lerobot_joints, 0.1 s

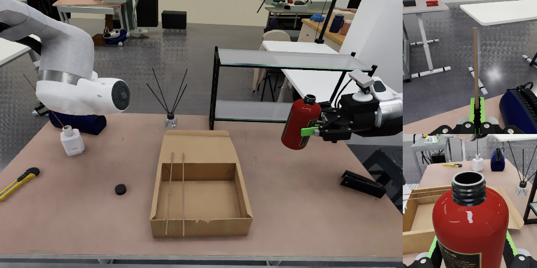R joints 49 -31 -57 -147 56 115 -120, 421 -261 221, 8 96 -26, 100 -8 0, 70. L joints -20 -6 3 -138 82 107 -131, 533 486 193, 39 87 -30, 92 -39 6, 3. Camera -54 20 554, 78 -3 -62, 0 -100 4
{"right_j1.pos": 48.8, "right_j2.pos": -31.4, "right_j3.pos": -57.3, "right_j4.pos": -147.3, "right_j5.pos": 56.1, "right_j6.pos": 115.3, "right_j7.pos": -120.4, "right_grip.pos": 80, "left_j1.pos": -20.3, "left_j2.pos": -6.2, "left_j3.pos": 3.4, "left_j4.pos": -137.9, "left_j5.pos": 82.1, "left_j6.pos": 107.0, "left_j7.pos": -131.1, "left_grip.pos": 4}

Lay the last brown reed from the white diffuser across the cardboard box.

{"right_j1.pos": 48.8, "right_j2.pos": -31.4, "right_j3.pos": -57.3, "right_j4.pos": -147.3, "right_j5.pos": 56.1, "right_j6.pos": 115.3, "right_j7.pos": -120.4, "right_grip.pos": 34, "left_j1.pos": -19.7, "left_j2.pos": -8.8, "left_j3.pos": 3.6, "left_j4.pos": -136.9, "left_j5.pos": 82.3, "left_j6.pos": 106.4, "left_j7.pos": -127.1, "left_grip.pos": 0}
